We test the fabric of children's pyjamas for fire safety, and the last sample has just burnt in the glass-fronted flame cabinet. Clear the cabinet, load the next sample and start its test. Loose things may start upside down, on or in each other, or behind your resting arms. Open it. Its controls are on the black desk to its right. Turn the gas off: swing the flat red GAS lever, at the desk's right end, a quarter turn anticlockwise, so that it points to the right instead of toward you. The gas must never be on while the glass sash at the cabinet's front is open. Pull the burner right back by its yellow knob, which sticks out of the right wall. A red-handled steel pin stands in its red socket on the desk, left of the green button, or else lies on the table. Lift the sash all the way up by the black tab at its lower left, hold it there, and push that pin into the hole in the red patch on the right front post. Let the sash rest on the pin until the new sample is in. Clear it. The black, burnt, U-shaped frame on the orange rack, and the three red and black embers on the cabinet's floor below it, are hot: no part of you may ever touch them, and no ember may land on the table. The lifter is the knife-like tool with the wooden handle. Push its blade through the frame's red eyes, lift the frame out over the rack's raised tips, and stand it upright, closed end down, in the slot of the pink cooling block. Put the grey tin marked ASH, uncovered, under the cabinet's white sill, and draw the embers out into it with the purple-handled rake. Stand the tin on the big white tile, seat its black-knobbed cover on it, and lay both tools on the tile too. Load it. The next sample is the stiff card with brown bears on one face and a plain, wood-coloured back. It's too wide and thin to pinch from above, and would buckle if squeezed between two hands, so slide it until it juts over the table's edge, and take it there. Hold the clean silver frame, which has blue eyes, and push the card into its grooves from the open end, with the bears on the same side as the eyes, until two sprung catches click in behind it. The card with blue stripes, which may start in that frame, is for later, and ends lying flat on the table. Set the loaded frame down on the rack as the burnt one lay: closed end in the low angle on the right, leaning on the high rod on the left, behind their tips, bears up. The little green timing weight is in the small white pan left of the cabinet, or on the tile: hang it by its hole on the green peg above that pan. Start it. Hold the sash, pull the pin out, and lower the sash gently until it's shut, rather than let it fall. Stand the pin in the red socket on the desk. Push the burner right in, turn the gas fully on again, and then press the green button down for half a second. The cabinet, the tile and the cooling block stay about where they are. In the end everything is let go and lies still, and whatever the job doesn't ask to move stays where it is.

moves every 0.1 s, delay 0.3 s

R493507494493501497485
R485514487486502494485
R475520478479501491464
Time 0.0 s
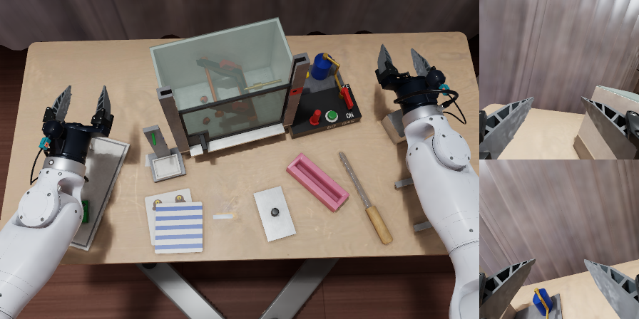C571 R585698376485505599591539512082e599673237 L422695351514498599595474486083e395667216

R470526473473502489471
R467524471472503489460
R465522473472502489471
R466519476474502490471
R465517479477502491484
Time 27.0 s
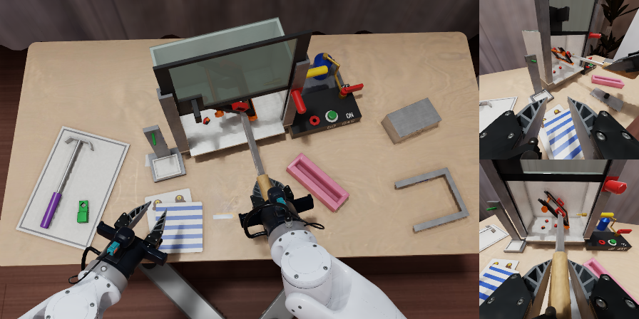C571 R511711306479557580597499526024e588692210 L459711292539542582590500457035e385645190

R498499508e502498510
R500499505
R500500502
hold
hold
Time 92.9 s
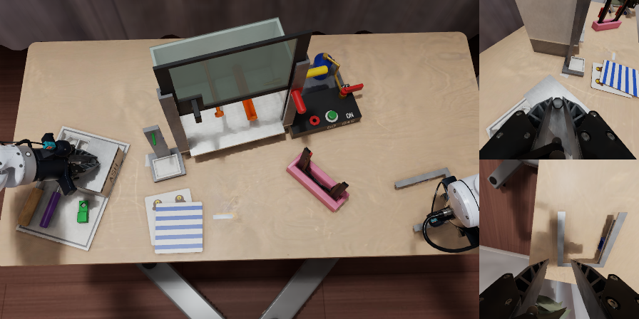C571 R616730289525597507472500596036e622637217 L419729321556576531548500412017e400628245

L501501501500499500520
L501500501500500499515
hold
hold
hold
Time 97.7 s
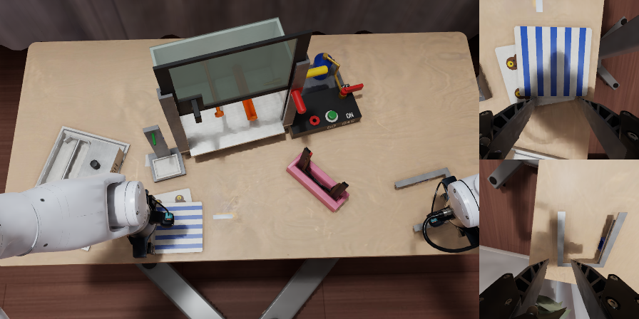C571 R616730289525597507472500596036e622637217 L448745285506600500504499400072e416613257

L500500500
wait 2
L500502500
L500504501
L500505500
L500507500501501500500
L500505500
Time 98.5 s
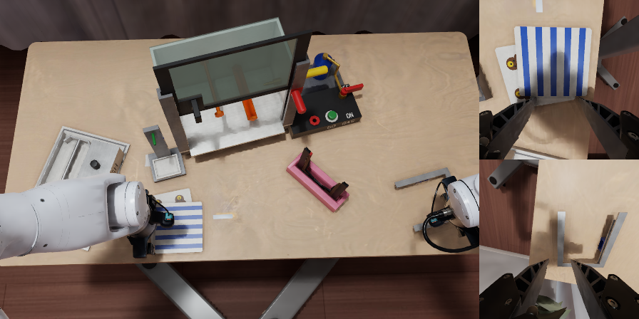C571 R616730289525597507472500596036e622637217 L448745285506600500504500400072e416613257

L500500500500500500500
L500500500
L500499499
L500498499
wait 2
L499503500
L498505501
L498507501
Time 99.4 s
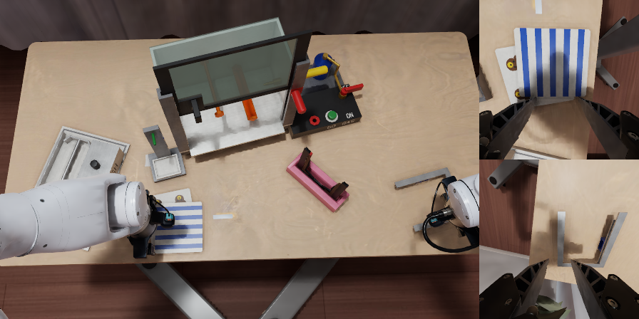C571 R616730289525597507472500596036e622637217 L449745285506600500504500400073e416613257

L498508501
L498506500
L500500500
L500500500
L500499500
hold
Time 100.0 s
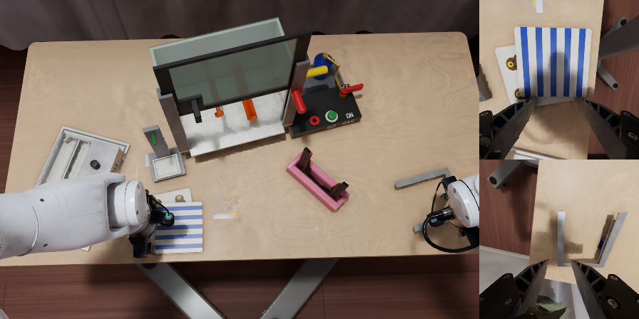C571 R616730289525597507472500596036e622637217 L448745285506600500504499400072e416614257

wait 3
L502499500
L504498500
L511498501500502500500
L517499503500503500500
L520500503500504500500
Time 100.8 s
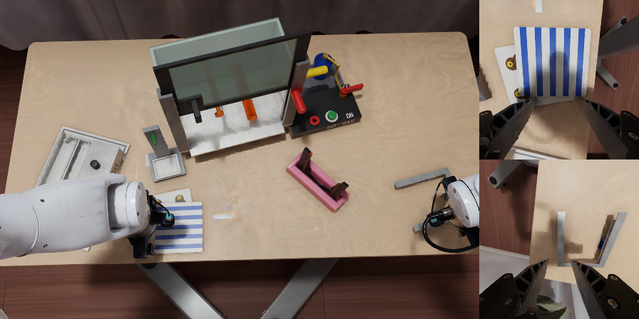C571 R616730289525597507472500596036e622637217 L449745284505600500504499400073e417613257

L519501502500504499500
L519501502500504499500
L518501502500504500500
L519501501500504500500
L519501501499503499500
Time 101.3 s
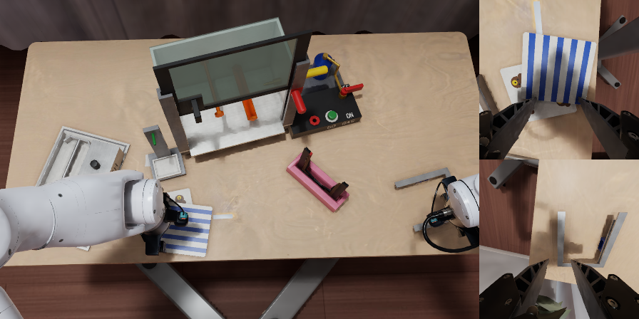C571 R616730289525597507472500596036e622637217 L456744286505600500498500400073e421614260

L519500502499503499500
L519500502500504500500
L520501502500504500500
L519501502500504500500
L518501502500504500500
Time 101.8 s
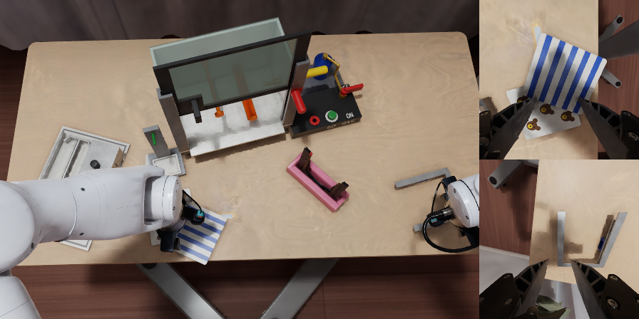C571 R616730289525597507472500596036e622637217 L465744288505600499492500400073e427615263

L518501501500503499500
L511500500
L504500499
hold
hold
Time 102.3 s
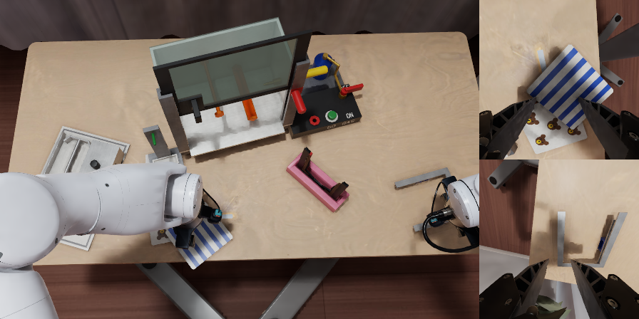C571 R616730289525597507472500596036e622637217 L473744289505600500486500401073e432616265

hold
L500491499499499500500
L498482499499497500500
L493485493501488500493
L489493484501479500493
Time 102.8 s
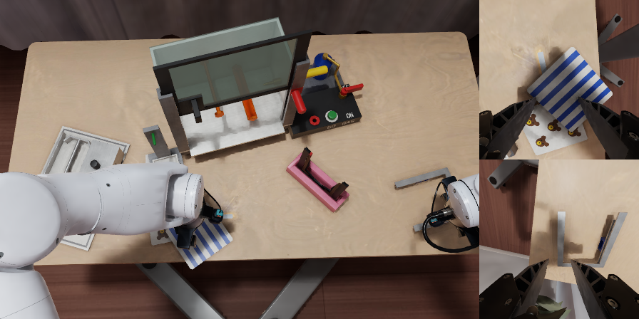C571 R616730289525597507472500596036e622637217 L473744289505600499486500401073e431616265

L487498474499472499486
L486500472499469499489
L486502470499470499487
L488502471499472499491
L491501478499479499492
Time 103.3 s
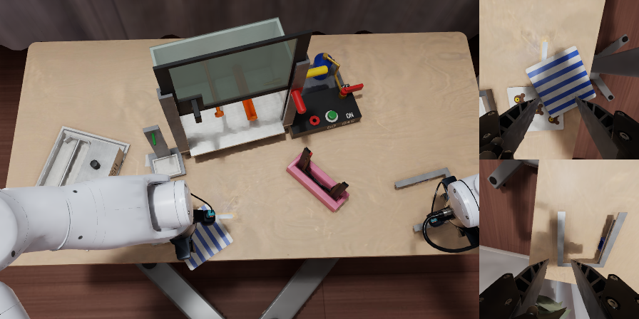C571 R616730289525597507472500596036e622637217 L468739282505600502521501402059e421614260

L494501484499486500500
L498500493500493500500
L500500497
hold
hold
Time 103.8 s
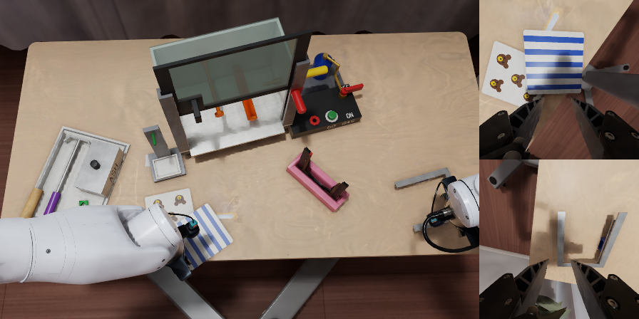C571 R616730289525597507472500596036e622637217 L464740271504600503557500418046e409620253

hold
L500509500
L499517500500501500500
L499516500
L501511500
L509505502500498500500
L516502503500495500500
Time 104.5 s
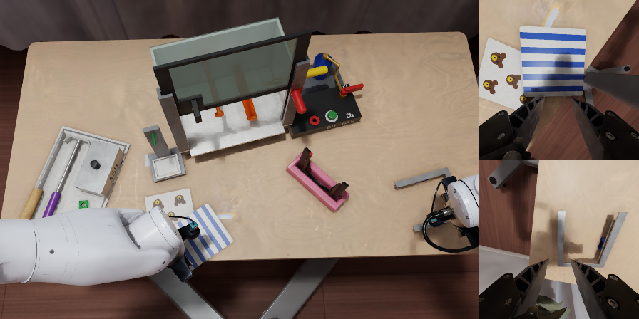C571 R616730289525597507472500596036e622637217 L464744271505600504557500418046e410622254

L520500504500493499500
L521500505500492499500
L521500505500493500500
L521500505500493500500
L520500506500492500500
